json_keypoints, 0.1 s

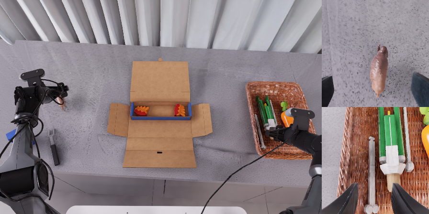R 320 -422 118, 58 11 -81, -4 -99 -16, 36. L 462 422 117, 54 20 -82, 37 -93 2, 85. Camera -3 -10 854, 49 0 -87, 1 -100 0
{"right": {"points": [250.5, -434.4, 215.6, 320.9, -394.0, 122.9, 318.6, -449.1, 114.0]}, "left": {"points": [397.2, 397.8, 215.4, 481.7, 373.2, 118.4, 442.8, 470.7, 116.6]}}

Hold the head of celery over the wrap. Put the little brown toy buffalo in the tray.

{"right": {"points": [261.5, -438.3, 229.6, 330.7, -407.3, 132.4, 328.2, -463.9, 129.1]}, "left": {"points": [401.5, 395.9, 218.1, 486.0, 372.4, 120.6, 447.0, 471.0, 120.6]}}
